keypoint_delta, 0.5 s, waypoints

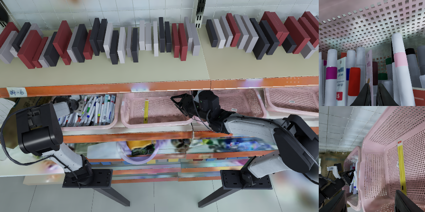R 66 700 482, -72 34 60, 41 91 -3, 47. L -451 821 554, -19 76 62, 95 30 -7, 9. Camera 867, -1 84 55, 100 1 0

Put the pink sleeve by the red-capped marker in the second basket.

R500500500501503500498495501 L496511514492497501500499499
